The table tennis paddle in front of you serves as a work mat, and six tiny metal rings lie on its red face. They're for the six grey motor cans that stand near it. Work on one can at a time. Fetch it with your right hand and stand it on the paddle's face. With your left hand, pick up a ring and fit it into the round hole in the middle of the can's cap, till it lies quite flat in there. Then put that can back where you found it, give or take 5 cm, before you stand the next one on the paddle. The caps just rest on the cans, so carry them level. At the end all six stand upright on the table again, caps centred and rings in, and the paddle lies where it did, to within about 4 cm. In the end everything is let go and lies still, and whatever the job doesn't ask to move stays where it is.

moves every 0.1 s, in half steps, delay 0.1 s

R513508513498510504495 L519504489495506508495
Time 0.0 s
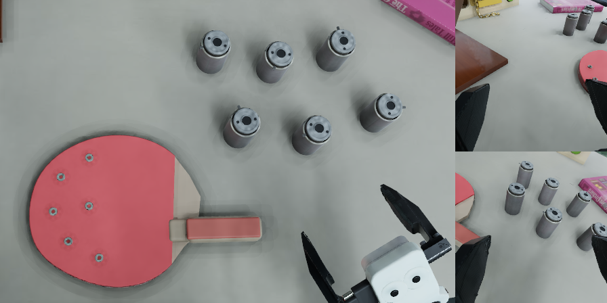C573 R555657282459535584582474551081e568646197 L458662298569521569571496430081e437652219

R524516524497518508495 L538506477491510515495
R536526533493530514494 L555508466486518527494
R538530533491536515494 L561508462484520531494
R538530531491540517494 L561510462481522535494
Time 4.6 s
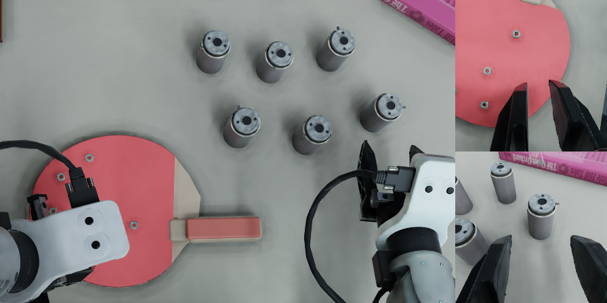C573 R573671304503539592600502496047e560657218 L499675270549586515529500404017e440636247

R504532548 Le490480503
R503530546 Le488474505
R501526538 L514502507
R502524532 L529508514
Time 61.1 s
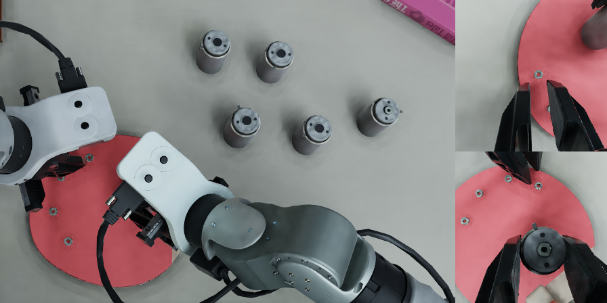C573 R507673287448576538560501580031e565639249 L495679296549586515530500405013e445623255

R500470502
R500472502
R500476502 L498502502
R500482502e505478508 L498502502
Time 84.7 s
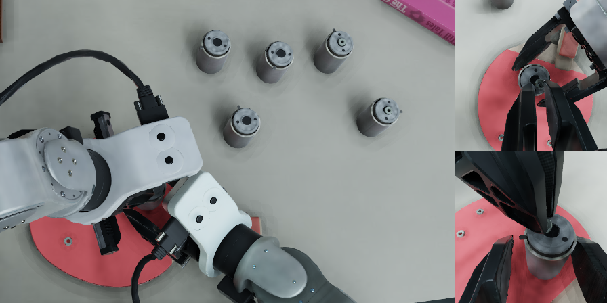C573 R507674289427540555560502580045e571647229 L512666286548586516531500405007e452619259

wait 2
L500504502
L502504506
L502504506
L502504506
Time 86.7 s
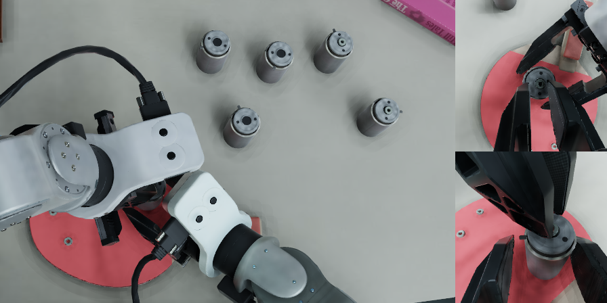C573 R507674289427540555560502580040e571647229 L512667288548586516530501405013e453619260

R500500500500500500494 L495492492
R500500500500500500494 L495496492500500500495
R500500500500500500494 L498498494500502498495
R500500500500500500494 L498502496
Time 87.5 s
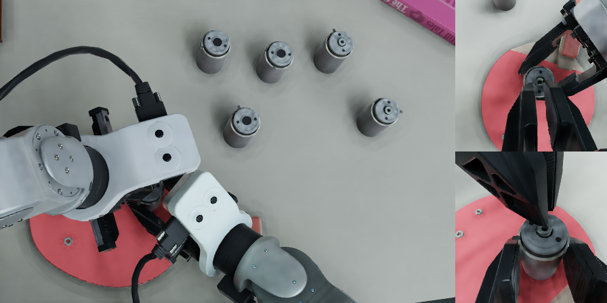C573 R507674289427540555561502579031e571647229 L511666287549586516530501405007e452619259

R500502500500500500507 L500512498
L500510498
L498510498
L498510498
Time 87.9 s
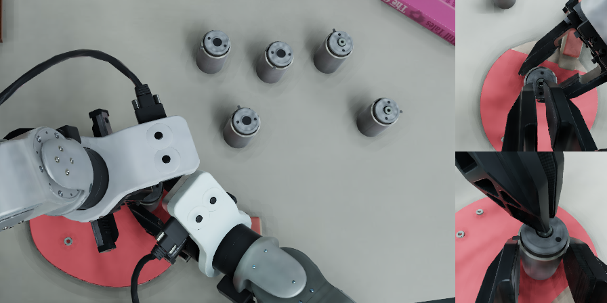C573 R507674289427540555561502579031e571647229 L512667287549586516530501405007e452619259

L496510496
L496508496498500502495
L494508494498500502495
L494510494
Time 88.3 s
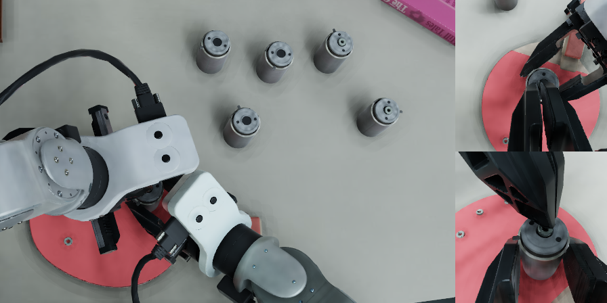C573 R507674289427540555561502579031e571647229 L512667288549585518530502405000e451620259

L497510492
L497508492
L497508492496500502507
L499496492
L499486492
L491484489
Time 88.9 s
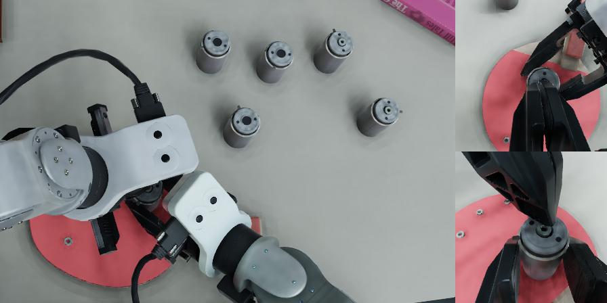C573 R507674289427540555561502579031e571647229 L511667287548586517531502405000e451619259

L485484491
L487490491
L489492489
L489492489
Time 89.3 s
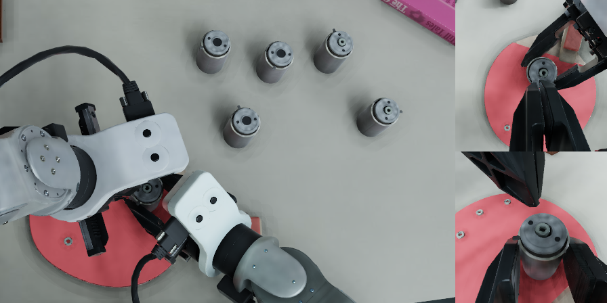C573 R507674289427540555561502579031e571647229 L509665286548586517531501405000e449618258

L488494493
L489496491
L489496491
L487494491
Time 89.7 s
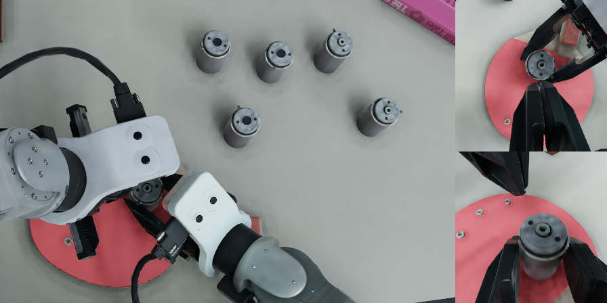C573 R507674289427540555561502579031e571647229 L506664286548586517531502405000e447617258

L491496491
L493498491
L494500494
L496500494
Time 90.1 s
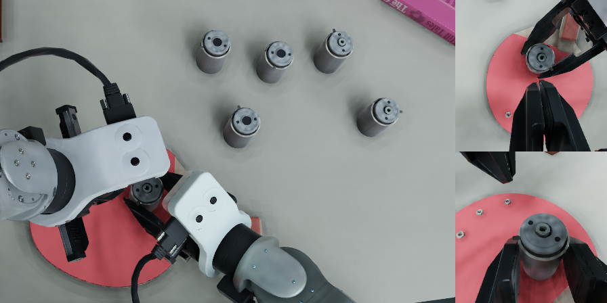C573 R507674289427540555561502579031e571647229 L505663285548586517530502405000e446617257

L498502496
L500502496
L500502496
L500502496
L500502496
L500502496
L500502496
L500502496
L500502496
L498502496
L500502496
L500502496
R504482500 L487512487498500500514
R510464501 L474524478498500500513
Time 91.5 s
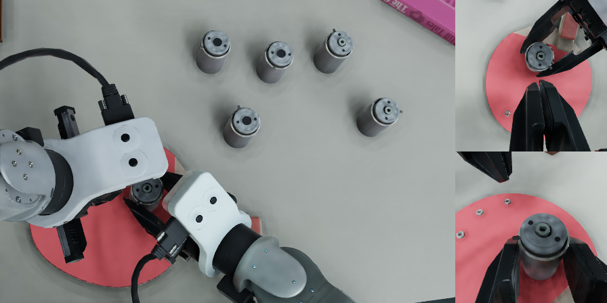C573 R507674289427540555561502580031e572646228 L504663285548586516531501405005e444617256

R537460509500510500500 L468528472498500500508
R557456520504520506500 L472526474
R554460524505520508500 L479522480
R558464528509526509500 L481522481
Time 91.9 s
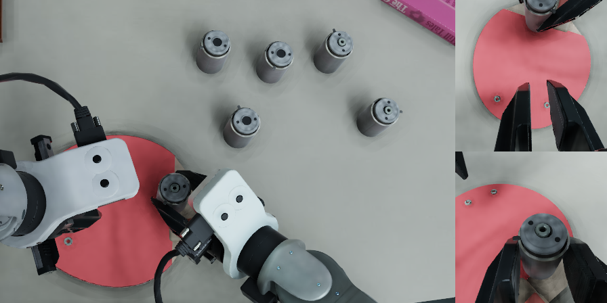C573 R517673290433545559567502574031e575643226 L499668280548586515531500405013e440619252

R564466531509532509500 L478524478
R558472528510530507500 L479520482
R560468530510530507500 L481520483
R568470531510534505500 L483522483
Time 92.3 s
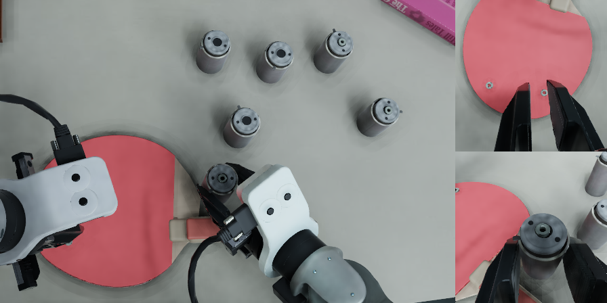C573 R527671293444544570579502561031e577641221 L496671278548586516531501405013e436621249

R558474526508530505500 L485520485
R560474528510530505500 L489518485
R568476531508532505500 L487518485
R566478529508530505500 L487518487
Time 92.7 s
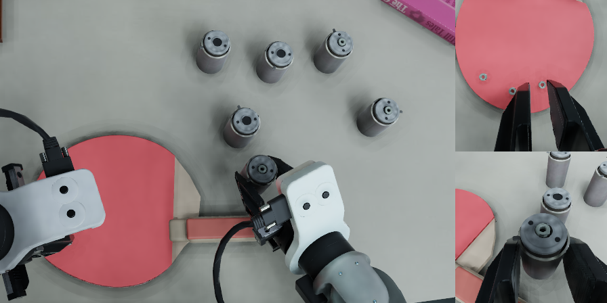C573 R539671295458544580589502546031e578640218 L493674276548586516531501405013e434622247

R568478531508526505500e499504490 L491518489
R574478535508526503500e498504494 L493518489
R562480531508520503500 L493516491
R539484541506510502500 L497516492
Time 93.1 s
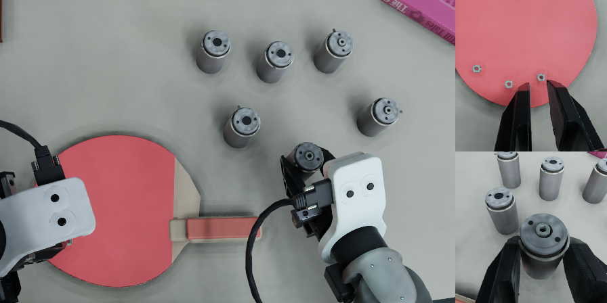C573 R551671299471544585595501532031e578641218 L492676275548586517531501405013e433623245

R518484555508504505500 L498516494
R508504551506502502500 L498516494
R502526532 L498512496
R501528518 L498510496
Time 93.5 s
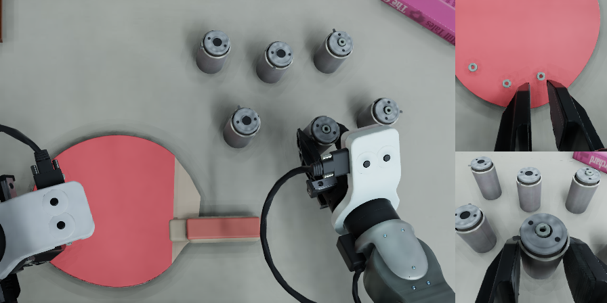C573 R553674306472544585595503530031e576642221 L491678275548586517531501405013e433623245

R501514514508500501500 L498508494
R501502512510500501500 L498506494
R499496512510500501500 L498506494
R499496510508500501500 L498506494
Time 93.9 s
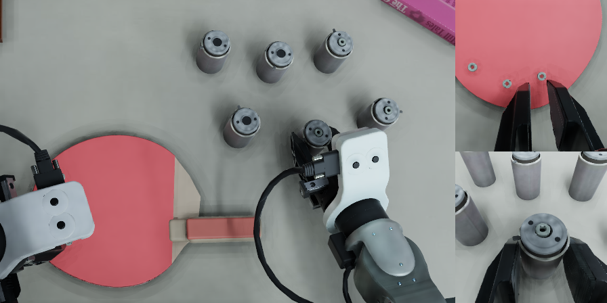C573 R553677307472542586595502530031e575645222 L492678275548586517530501405013e433624245

R500498506 L498506494
R500498506 L498506494
R500498504 L498506494
L498504496
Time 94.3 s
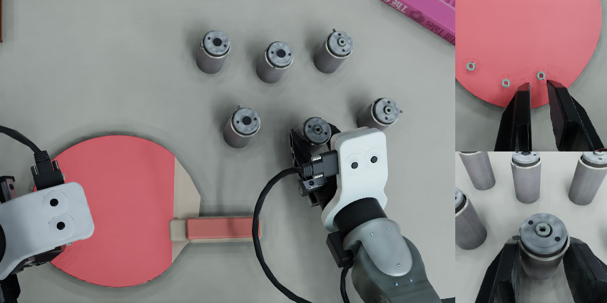C573 R553677308472540587595502530031e574645222 L491679275548586516531501405013e433624245

hold
R502498502500500500516
R502498502500500500516
R502492504504500502510
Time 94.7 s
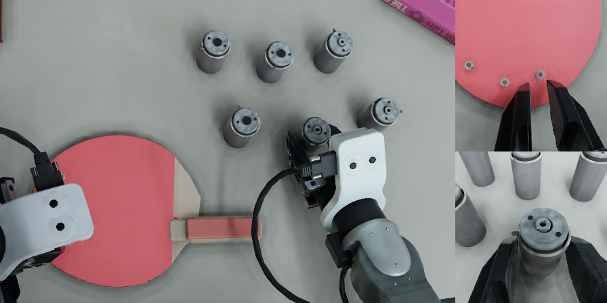C573 R553679307472542586595502530046e574646223 L491679274548586516531501405013e433624245

R500488506
R500488506
R500486506
R505474490
